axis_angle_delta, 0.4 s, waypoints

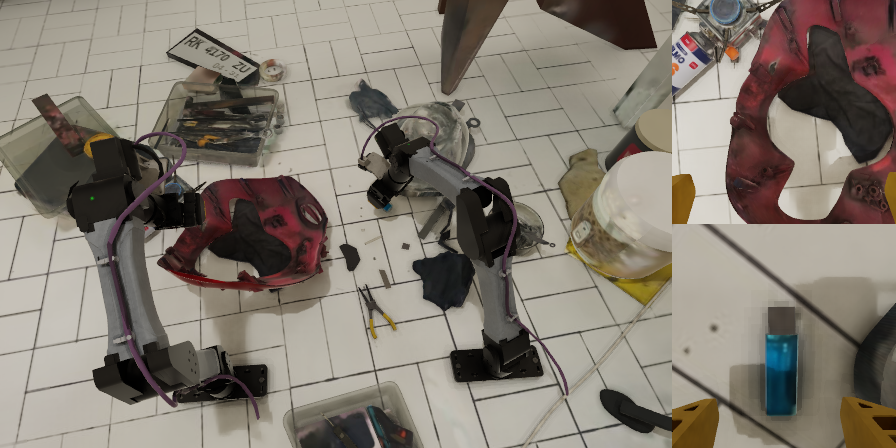R 458 -107 61, 23 18 -96, 70 -71 4, 59. L 274 359 310, 46 1 -89, 3 -100 0, 93. Camera -164 49 984, 50 -2 -87, -7 -100 -2

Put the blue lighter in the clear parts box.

right position: 0.4 0.7 -2.1; rotation: 0.94 0.28 0.20 2.7; gripper: 5.9
left position: 0.0 0.0 0.0
